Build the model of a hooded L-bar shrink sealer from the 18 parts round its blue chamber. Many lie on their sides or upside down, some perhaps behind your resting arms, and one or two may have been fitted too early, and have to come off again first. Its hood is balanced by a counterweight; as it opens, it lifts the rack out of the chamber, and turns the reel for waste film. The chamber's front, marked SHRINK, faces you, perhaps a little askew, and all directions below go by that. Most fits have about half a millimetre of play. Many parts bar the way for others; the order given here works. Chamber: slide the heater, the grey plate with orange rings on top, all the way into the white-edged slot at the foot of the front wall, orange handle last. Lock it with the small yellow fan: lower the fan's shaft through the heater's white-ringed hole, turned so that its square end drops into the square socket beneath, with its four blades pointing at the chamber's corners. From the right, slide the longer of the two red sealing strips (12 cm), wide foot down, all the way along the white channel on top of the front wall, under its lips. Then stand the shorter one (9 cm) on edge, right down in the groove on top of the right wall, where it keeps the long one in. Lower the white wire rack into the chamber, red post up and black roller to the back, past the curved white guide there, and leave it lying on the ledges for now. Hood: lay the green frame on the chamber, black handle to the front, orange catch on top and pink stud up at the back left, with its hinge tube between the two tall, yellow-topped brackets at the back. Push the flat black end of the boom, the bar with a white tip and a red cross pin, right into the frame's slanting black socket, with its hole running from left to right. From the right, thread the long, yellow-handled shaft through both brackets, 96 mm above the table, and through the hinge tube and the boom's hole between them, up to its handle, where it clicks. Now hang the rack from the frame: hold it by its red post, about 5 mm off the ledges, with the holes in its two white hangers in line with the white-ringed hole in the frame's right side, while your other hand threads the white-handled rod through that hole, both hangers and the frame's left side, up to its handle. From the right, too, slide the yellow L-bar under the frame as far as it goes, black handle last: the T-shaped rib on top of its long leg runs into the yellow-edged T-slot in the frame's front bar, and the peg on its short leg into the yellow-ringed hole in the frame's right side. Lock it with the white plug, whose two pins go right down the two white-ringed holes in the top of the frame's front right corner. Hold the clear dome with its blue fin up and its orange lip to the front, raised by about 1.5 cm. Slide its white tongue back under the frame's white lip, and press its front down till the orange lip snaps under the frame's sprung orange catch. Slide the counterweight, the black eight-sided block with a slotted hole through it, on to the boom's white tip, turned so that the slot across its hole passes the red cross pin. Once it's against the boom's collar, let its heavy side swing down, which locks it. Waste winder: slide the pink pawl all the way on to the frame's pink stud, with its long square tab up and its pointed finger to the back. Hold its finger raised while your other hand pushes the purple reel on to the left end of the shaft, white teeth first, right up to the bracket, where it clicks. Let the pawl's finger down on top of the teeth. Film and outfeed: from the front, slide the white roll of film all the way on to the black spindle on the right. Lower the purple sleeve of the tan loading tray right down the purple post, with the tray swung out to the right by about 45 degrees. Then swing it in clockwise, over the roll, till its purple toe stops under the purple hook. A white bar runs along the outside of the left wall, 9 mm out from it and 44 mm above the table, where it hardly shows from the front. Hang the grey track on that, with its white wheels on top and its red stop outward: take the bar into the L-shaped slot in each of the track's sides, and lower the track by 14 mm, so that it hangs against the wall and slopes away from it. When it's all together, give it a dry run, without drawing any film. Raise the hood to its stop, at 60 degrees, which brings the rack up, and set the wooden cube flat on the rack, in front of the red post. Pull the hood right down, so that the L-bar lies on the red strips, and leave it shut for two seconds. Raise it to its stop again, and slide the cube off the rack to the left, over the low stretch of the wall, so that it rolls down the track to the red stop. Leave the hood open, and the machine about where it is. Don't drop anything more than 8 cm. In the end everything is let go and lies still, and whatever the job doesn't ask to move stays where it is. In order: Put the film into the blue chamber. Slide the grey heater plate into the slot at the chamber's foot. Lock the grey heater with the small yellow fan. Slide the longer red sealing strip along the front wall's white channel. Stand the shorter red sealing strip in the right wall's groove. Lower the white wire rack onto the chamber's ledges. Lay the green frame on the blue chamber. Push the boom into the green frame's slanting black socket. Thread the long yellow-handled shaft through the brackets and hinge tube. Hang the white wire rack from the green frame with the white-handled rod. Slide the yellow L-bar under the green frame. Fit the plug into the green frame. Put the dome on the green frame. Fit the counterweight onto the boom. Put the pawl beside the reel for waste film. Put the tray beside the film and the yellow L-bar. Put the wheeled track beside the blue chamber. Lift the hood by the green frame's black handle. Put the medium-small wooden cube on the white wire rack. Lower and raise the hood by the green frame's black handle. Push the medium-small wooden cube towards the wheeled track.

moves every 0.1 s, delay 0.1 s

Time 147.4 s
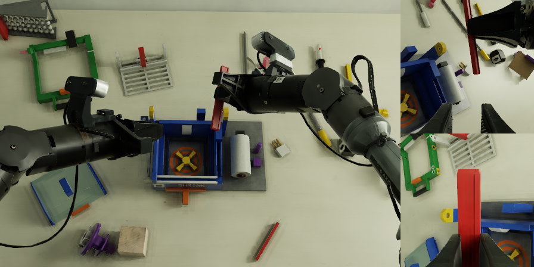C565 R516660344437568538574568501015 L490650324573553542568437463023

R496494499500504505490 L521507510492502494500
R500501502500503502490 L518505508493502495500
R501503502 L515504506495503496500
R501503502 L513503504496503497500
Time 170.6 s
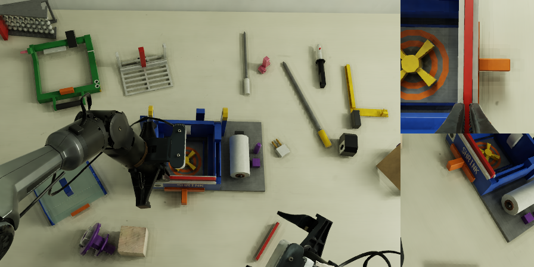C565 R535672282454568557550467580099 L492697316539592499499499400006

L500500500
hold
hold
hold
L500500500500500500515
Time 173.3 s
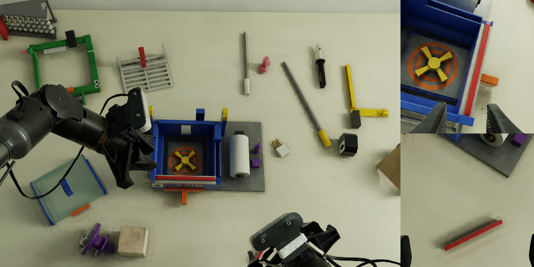C565 R541682283485587547589491544081 L486678322567574501527477407047

R500507499488523505491 L496477517496485481520
R499507500489523504487 L494476519497485481529
R498506499489523504491 L492475520498485481520
R498505499490522504487 L490475521499486482528
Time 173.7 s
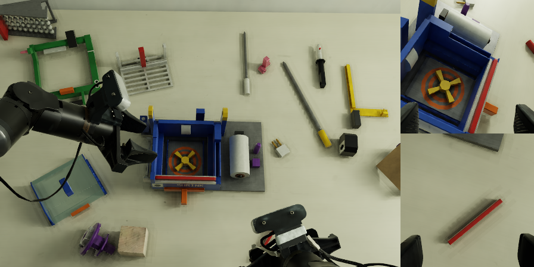C565 R542685282494592540598497522065 L483670328579560511537466414085

R497504499491520505491 L489476519500487484519
R497503500493517504500 L491480516500490486510
R497504500493518504491 L495487509500494491500
R497505500492520504491 L498493504500497495500
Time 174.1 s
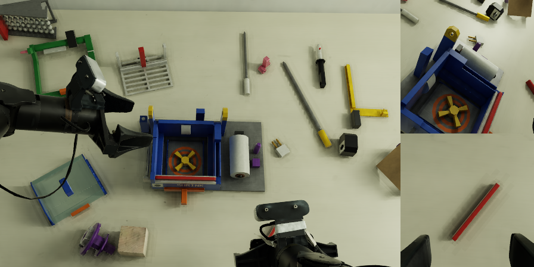C565 R542687282498594534600500506054 L481665333584550520542461418099

R497506500491523504487 L500498501
R496506500491524504491
R495505500491524505488
R496505501491524504491
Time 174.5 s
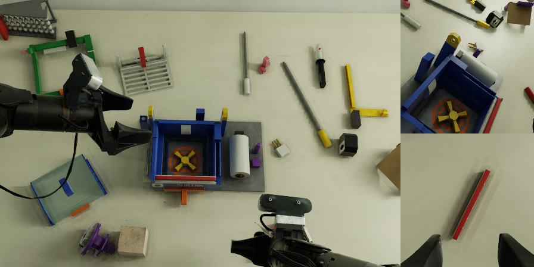C565 R543691282505597523598500478036 L481664333585549520542460419099

R496505501491524504490
R495506501492524504494
R495506501492525503500
R495505501492525503500
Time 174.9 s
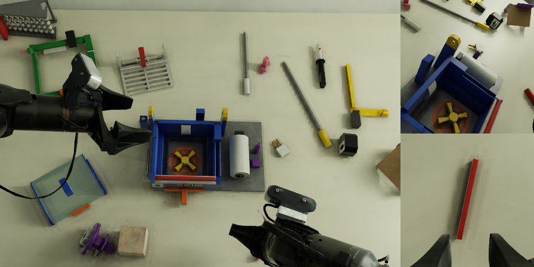C565 R542693282508599512589499454029 L481664333585548521542460418099

R495502501494517503500
R496500501497510502500
R497498500499505502500
R497498501499503502500
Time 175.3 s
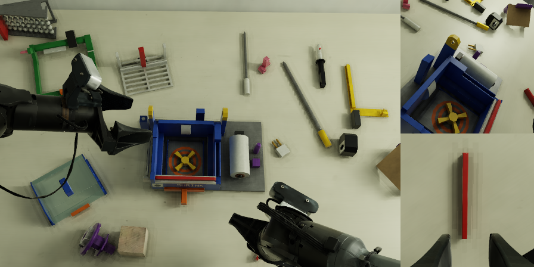C565 R542694281508599508584498446029 L481664333585548521542460418099

R497498501
R497498501
R498498501
R499498500
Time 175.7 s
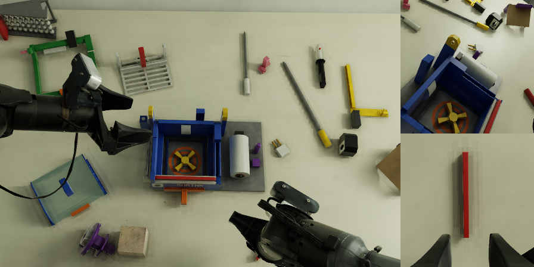C565 R541694282507599508583499444029 L481664333585548521542460418099

R499499500
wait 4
R501508501
R501516503502500500500
R501527504
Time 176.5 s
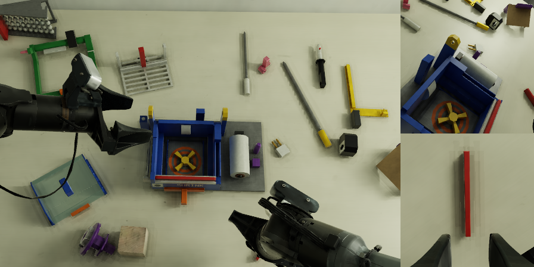C565 R541695282507599507582498443029 L481664333585548521542460418099

R501534504
R501532504
R502527504
R502521504
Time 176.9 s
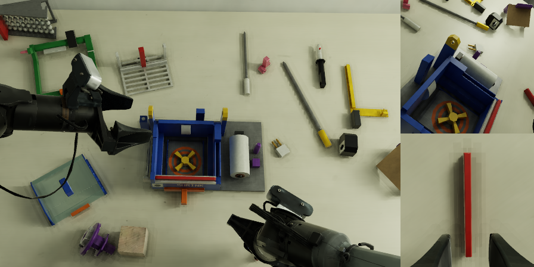C565 R541705283507599508583498444029 L481664333585548521542460418099

R502518503
R502512502501499500485
R502508500501499500485
R502505500501500499492
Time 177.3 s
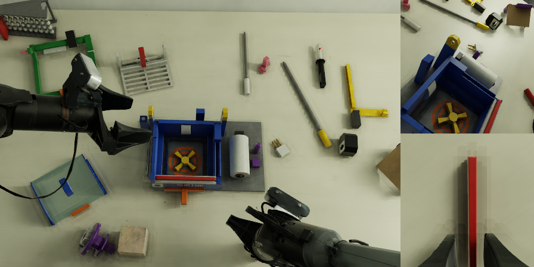C565 R541708283507599508583499444015 L481664333585548521542460418099

R503504499
R502504499
R501503499
R501503499500499500493
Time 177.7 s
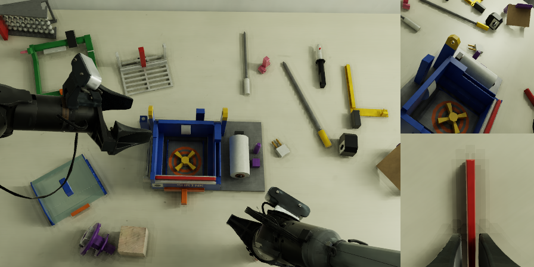C565 R542708284508599509582498443012 L481664333585548521542460418099

R501502499500499500493
hold
hold
hold
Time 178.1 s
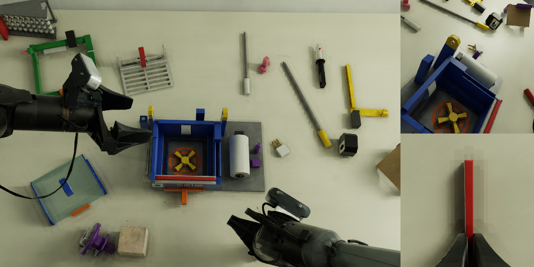C565 R542708284508599509582499443006 L481664333585548521542460418099

hold
R501500500500500500494
R501500500500500500494
hold
hold
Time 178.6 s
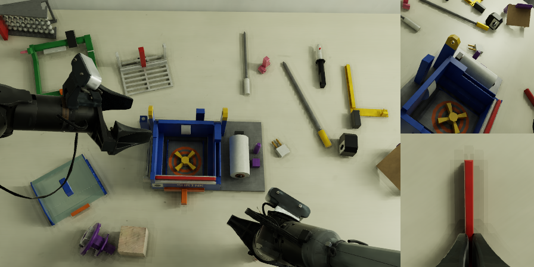C565 R542708284508599509582499443005 L481664333585548521542460418099

hold
R500491499
R500481499
R500469499
R499460499
R497469499
R498481499
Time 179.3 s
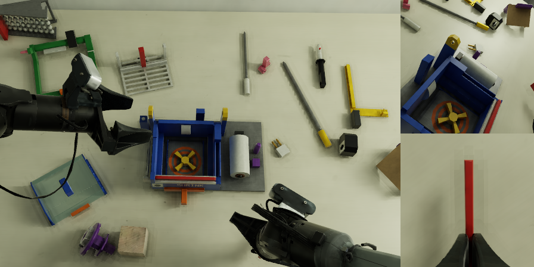C565 R542700284508599510583499444005 L481664333585548521542460418099

R498490499
R497492500
R496492500
R496492500
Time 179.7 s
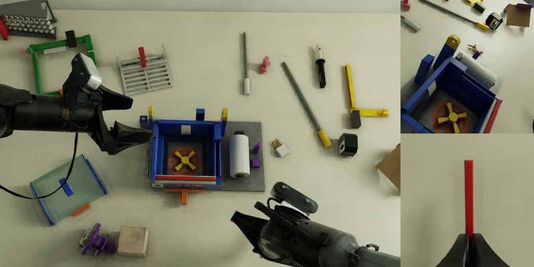C565 R543699283509599509583498444005 L481664333585548521542460418099

R497494500
R498497500
hold
hold
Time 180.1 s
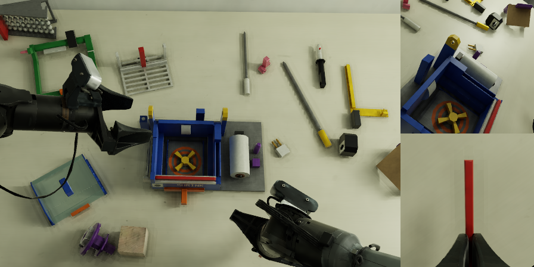C565 R542698283508599509582499443005 L481664333585548521542460418099

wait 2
R493496507500497501496
R486491514501493502496
R479487523502489502496
R477486528501487502496
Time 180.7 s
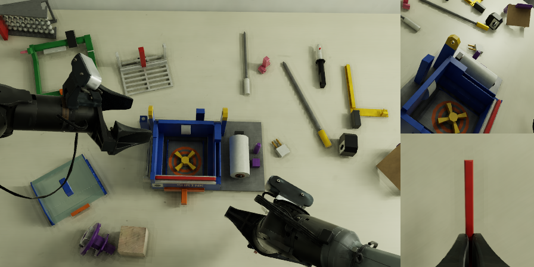C565 R536693288503599512587503451005 L481664333585548521542460418099

R479488528501487501496
R479489530501486500496
R480490532501486500496
R482492530500487499496
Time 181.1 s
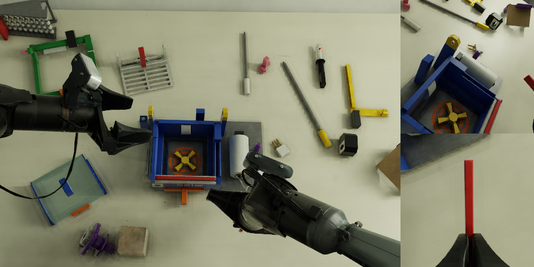C565 R529689297499599514593506464005 L481664333585548521542460418099

R483496532500486499496
R483499535500485498496
R486501530500487498496
R488504528499487497496
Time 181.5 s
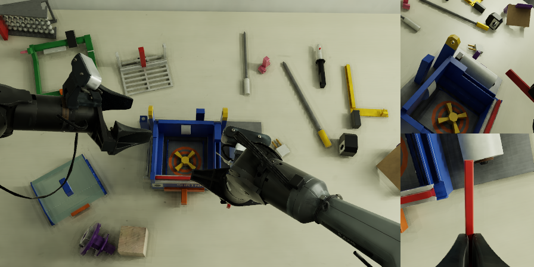C565 R523686308497599515598506480005 L481664333585548521542460418099

R491506525498489497496
R492507524498490497496
R494507521499492498496
R496507515499494498496
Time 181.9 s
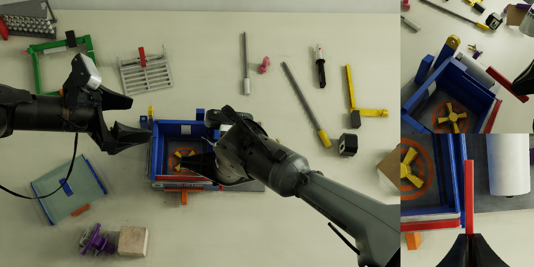C565 R519687316498599513600503493005 L481664333585548521542460418099

R498509511499496499496
R500511509
R500512508
R500512508500499499496
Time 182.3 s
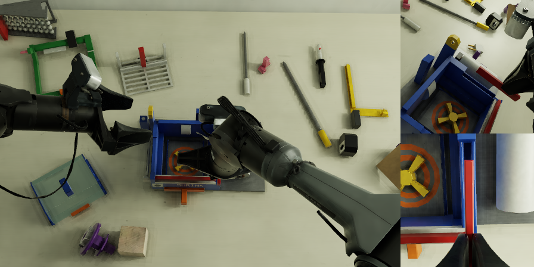C565 R519689318499599511600501497005 L481664333585548521542460418099

R499511509
R498511510
R498509510
R499506509
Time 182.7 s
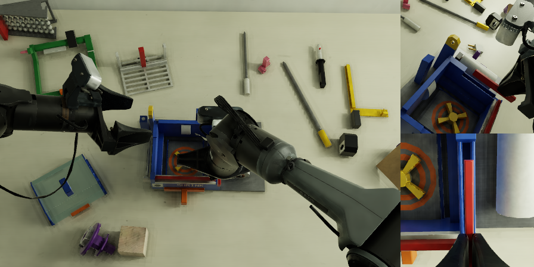C565 R519692318500599510600501498005 L481664333585548521542460418099

R499504508
R499504507
R499504507
R500504506
R500503505
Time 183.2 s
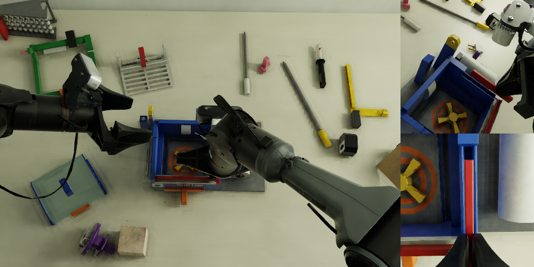C565 R519692319499599511600501497005 L481664333585548521542460418099

R500502504
R500501502
hold
hold
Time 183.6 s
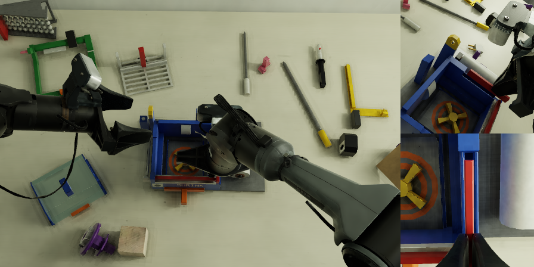C565 R519693320499599512600501497005 L481664333585548521542460418099

hold
R500501500500499499507
R501502499499499497500
R501504500499499497500
R501505499499499497500
R501506498
R501507498
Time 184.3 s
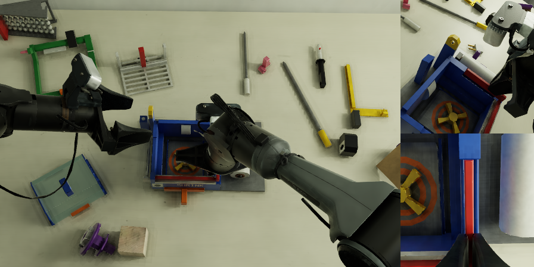C565 R519694321501599512600499498005 L481664333585548521542460418099

R501506498
R502505498
R502505499
R502505499
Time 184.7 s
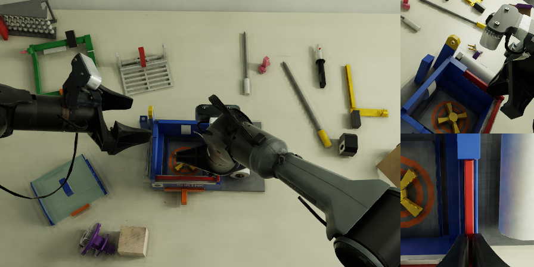C565 R519695321501599512600499498005 L481664333585548521542460418099

R502507500
R501508501
R501507501
R501505500
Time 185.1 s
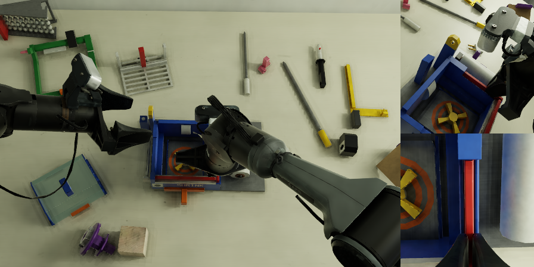C565 R519696321502599511600498498005 L481664333585548521542460418099

R501504500
R501504500
R501504500
R501504500
R501503500
R501503500
R500500500
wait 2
R500500500500500500507
R500500500500500500515
R500500500500500500515
R501500499500500500509
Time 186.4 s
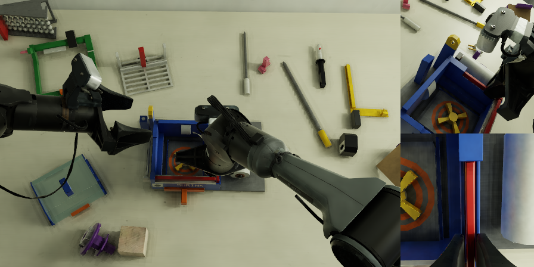C565 R519697322501599512600499498019 L481664333585548521542460418099

R501499498
R501499498
R501499498
R501499498
R501499498
R501499498
R501499498
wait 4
R499493499 L501499499498501504500
R499488497 L501499499496501507500
R499475495500499500500 L499497501493498513500
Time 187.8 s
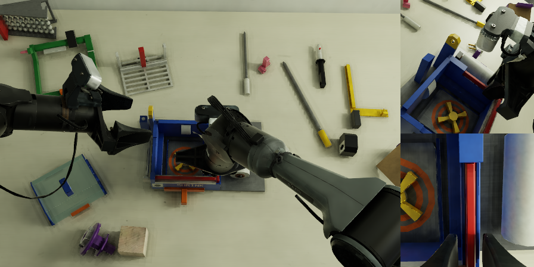C565 R519696321502599511600499498020 L480664333584550519543459420099

R498464494501498501500 L498495503492496518500
R498459495504494504500 L494493508493492520500
R498459495508491507500 L491493513494489521500
R501464495511488509500 L488492517496486520500
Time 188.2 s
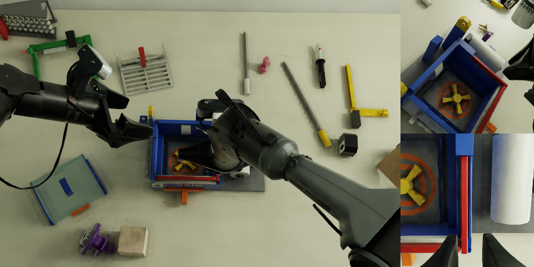C565 R520682320497599517600502504020 L479663335569570518557462428099

R504470493513486509500 L487490520498483519500
R504474493515484509500 L486489523500481517489
R504474495516484509500 L485488526502480515489
R504474495517484509500 L485488528503479514486
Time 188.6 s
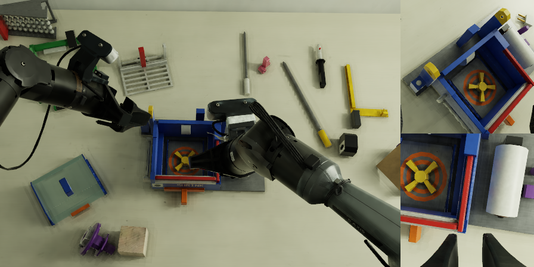C565 R523674316485594529597509521020 L474661341550582527576472442087

R505474494518484509500 L486489529504479513491
R505475493519485508513 L487491530505478511488
R506475493520485508513 L487494532506477510492
R506476492520486507520 L488496534507477509487
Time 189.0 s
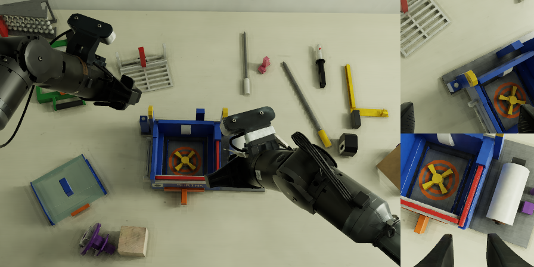C565 R526668313473587541593511536032 L470659348534587537589483459073

R506476492521486507514 L490497535507477509491
R506478491521486506520 L492499536508478508487
R506478490522486506514 L494501537510478507491
R507479489522487505521 L497505538511478507488
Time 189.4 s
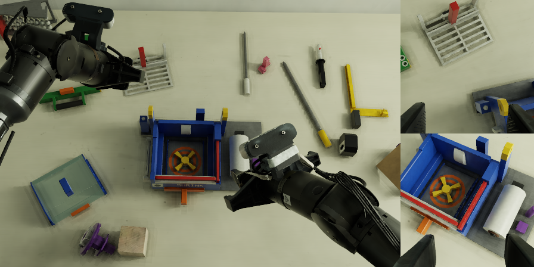C565 R530661308460573555584506554062 L466662358511587548599495486055

R507480489522488505515 L499508539512478506492
R507481489522489505521 L504513540514480505487
R506482489522490504514 L508517540515481505491
R503486493517493503507 L509511530512487503495
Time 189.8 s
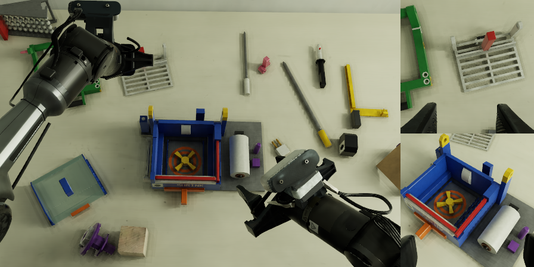C565 R534657304451559564578495563085 L465669369492582557599503510041

R503487494516494503514 L513513527512490502493
R502487492515494504514 L517515527513492502493
R502488491515493504507 L520517528514492501500
R500490494511495504500 L520516523513495501500
